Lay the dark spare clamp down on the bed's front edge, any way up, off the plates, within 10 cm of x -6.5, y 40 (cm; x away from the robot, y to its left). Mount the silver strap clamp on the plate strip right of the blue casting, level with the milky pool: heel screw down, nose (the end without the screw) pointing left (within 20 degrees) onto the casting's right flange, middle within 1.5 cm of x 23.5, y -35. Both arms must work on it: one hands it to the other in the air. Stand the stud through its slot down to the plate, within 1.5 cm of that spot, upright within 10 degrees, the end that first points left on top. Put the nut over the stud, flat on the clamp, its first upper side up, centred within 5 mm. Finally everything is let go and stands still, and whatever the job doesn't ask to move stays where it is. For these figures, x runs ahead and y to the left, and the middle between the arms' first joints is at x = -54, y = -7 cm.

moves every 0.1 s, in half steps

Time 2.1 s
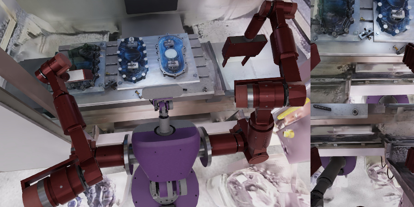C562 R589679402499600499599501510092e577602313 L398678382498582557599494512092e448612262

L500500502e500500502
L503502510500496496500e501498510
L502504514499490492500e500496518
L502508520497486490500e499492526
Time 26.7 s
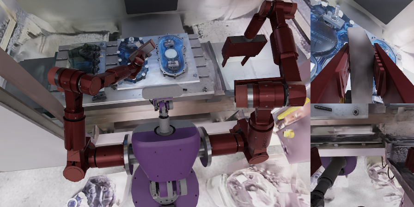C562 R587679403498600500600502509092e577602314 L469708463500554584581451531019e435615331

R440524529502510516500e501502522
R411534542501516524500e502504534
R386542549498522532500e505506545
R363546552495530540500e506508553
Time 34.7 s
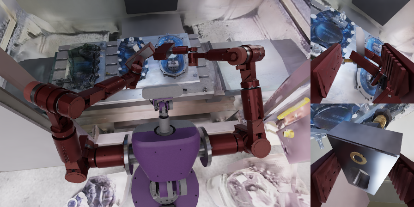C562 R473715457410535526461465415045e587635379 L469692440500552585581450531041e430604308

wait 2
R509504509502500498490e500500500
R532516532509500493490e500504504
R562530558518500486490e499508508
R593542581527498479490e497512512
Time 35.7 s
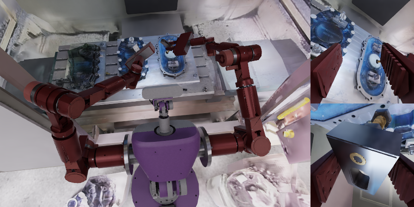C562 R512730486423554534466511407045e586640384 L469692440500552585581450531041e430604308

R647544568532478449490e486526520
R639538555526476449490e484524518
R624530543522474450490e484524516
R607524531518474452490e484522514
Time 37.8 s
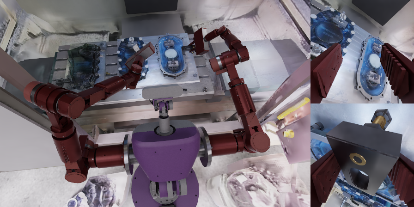C562 R551750498453582531511541409045e581651391 L469692440500552585581450531041e430604308

R502524500
R502526500
R500526500
R500524500498498500490
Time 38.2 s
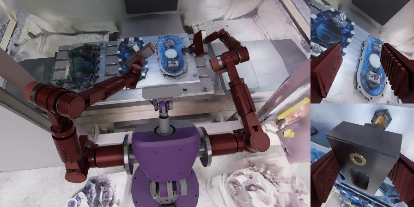C562 R551755498453583531511541409045e582653392 L469692440500552585581450531041e430604308

R500522500
R502518500
R502512500
R500506500500500498516
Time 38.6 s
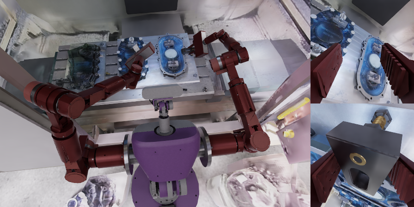C562 R551756499452582531511540409045e583655393 L469692440500552585581450531041e430604308

R500502500500500498516
R502502500500500500511
hold
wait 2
R504492496
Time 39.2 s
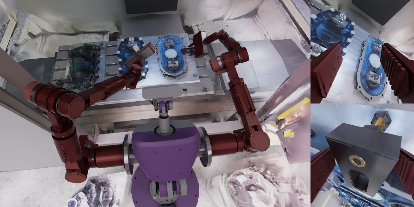C562 R551757499453582531511541409061e583655393 L469692440499552585581450531041e430604308

R511482493
R513478491
R513476491e515476490
R513476491e517476490
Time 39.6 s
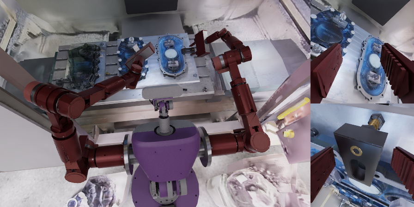C562 R554753497453583531512541409061e584651391 L469692440499552585581450531041e430604308

R513476493
R513478493
R513478491
R509486495
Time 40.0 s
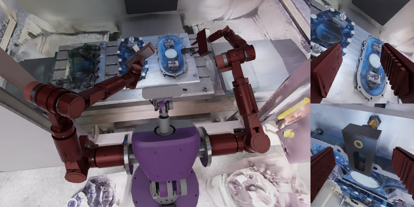C562 R556748495453582531511541409061e586648390 L469692440499552585581450531041e430604308

R502494498
hold
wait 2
R498498504500504502500e500498498
R488488515501512508500e498494496
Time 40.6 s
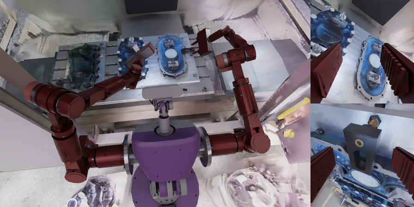C562 R556747496452582532509541409061e586647389 L469692440499552585581450531041e430604308

R477474527502524516500e499488492
R469460539501536524500e501484488
R464448546500548534500e502478486
R466438550497558542500e502476482
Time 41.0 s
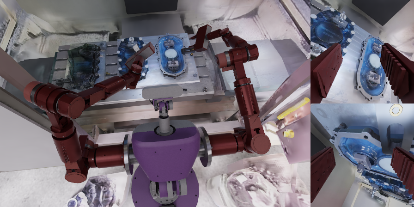C562 R550738505449571548472539412061e587644387 L469692440499552585581450531041e430604308

R470434549492564547500e500474480
R477436546488570553500e501472478
R486442537481576556500e501470476
R493454521475578559500e501468474
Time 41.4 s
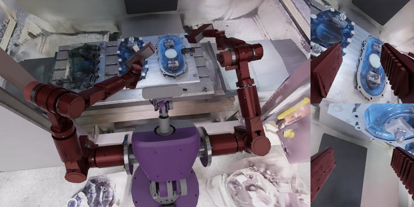C562 R547727513454559566425513436061e587638383 L469692440499552585581450531041e430604308

R498472502471580561500e499468472
R500492480465582562500e500468470
R499512456461580560500e500468468
R494530429457578555500e500468468
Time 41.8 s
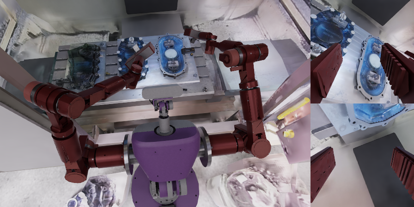C562 R547726508474561575409458503061e587631376 L469692440499552585581450531041e430604308

R485544402452576553500e500470468
R478552381450572547500e500470468
R472558360447568540500e498474468
R468554347448562530500e496474469
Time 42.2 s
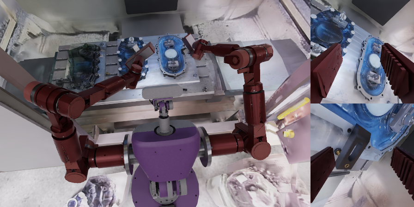C562 R543738481487581558445446563061e586625370 L469692440499552585581450531041e430604308

R467548339451556522500e498476470
R469540339454548515500e497480471
R472530348459542509500e497482475
R476520364465534506500e499484478
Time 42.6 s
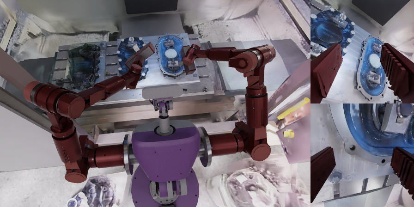C562 R536746448494594532478467592061e586621364 L469692440499552585581450531041e430604308

R483512389471526503500e498488482
R489506418480518500500e498492486
R493504453490510499500e499494492
R498502482e500498496
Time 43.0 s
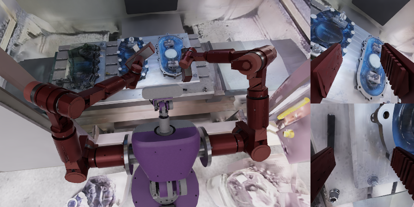C562 R534748434497598521490479597061e585620362 L469692440499552585581450531041e430604308

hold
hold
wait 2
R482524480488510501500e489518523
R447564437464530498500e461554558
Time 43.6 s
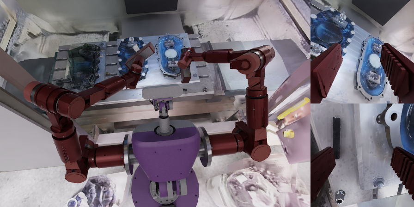C562 R533749432498598518493482598061e585621363 L469692440499552585581450531041e430604308

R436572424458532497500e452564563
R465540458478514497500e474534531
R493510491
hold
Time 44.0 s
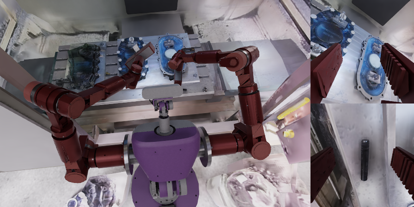C562 R524759421501600499506501600061e578629371 L469692440499552585581450531041e430604308

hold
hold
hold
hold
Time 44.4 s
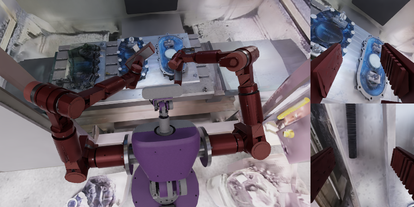C562 R524759421501600499506501600061e578629371 L469692440499552585581450531041e430604308

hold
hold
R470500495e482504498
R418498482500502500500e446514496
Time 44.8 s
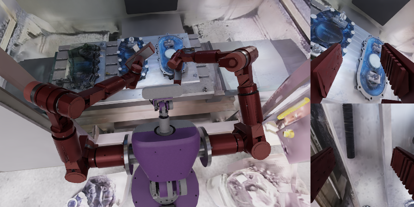C562 R521758422501600500508500600061e576629371 L469692440499552585581450531041e430604308

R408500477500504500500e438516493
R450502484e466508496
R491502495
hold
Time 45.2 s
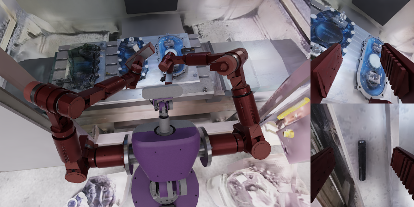C562 R510758418500600500508500600061e569631370 L469692440499552585581450531041e430604308

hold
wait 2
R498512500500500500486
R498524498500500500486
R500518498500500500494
